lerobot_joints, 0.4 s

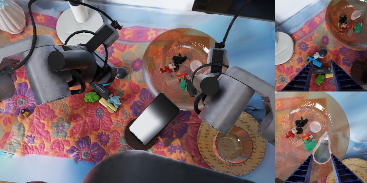R joints -56 -45 62 -109 -40 79 -21, 409 -113 94, 42 5 -91, 11 -99 -1, 44. L joints -28 59 -33 -128 43 72 57, 387 161 151, 48 -26 -84, -47 -88 1, 45. Camera 141 16 878, 25 7 -97, 26 -97 0
{"right_j1.pos": -56.4, "right_j2.pos": -45.3, "right_j3.pos": 61.8, "right_j4.pos": -109.1, "right_j5.pos": -40.0, "right_j6.pos": 78.8, "right_j7.pos": -21.5, "right_grip.pos": 43, "left_j1.pos": -28.3, "left_j2.pos": 58.9, "left_j3.pos": -32.8, "left_j4.pos": -128.0, "left_j5.pos": 42.5, "left_j6.pos": 72.0, "left_j7.pos": 57.0, "left_grip.pos": 43}

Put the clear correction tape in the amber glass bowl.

{"right_j1.pos": -56.4, "right_j2.pos": -37.9, "right_j3.pos": 63.9, "right_j4.pos": -93.5, "right_j5.pos": -35.1, "right_j6.pos": 71.5, "right_j7.pos": -22.4, "right_grip.pos": 0, "left_j1.pos": -28.3, "left_j2.pos": 58.9, "left_j3.pos": -32.8, "left_j4.pos": -128.0, "left_j5.pos": 42.5, "left_j6.pos": 72.0, "left_j7.pos": 57.0, "left_grip.pos": 44}
